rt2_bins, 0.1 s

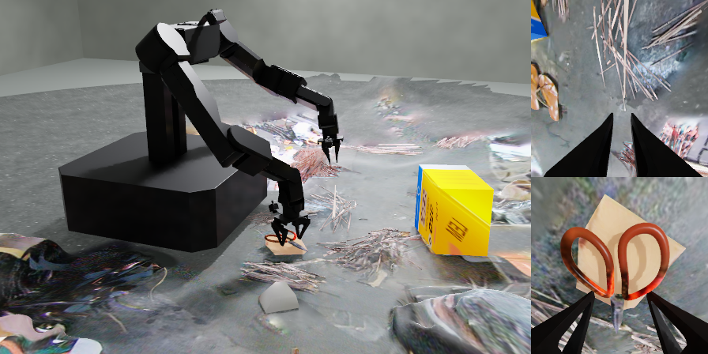R 394 -83 36, 0 0 -100, 51 86 0, 76. L 426 378 182, 19 -7 -98, -97 -18 -18, 25. Camera 901 -1732 893, -32 88 -34, 94 34 0

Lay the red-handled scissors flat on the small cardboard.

0 128 128 126 128 128 128 166 128 128 128 128 128 128 190
